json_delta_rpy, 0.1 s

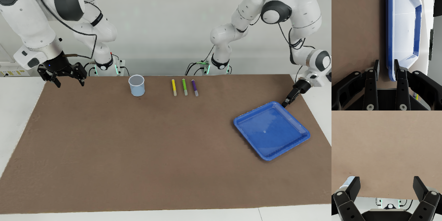R 535 -370 331, -7 2 -100, 4 -100 -2, 88. L 422 685 28, 54 -69 -49, 20 -46 87, 31. Camera 1051 -32 875, -58 3 -81, 4 100 2

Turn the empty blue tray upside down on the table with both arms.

{"left": {"position": {"x": 1.4, "y": -2.0, "z": 0.0}, "grip": 0.35}}
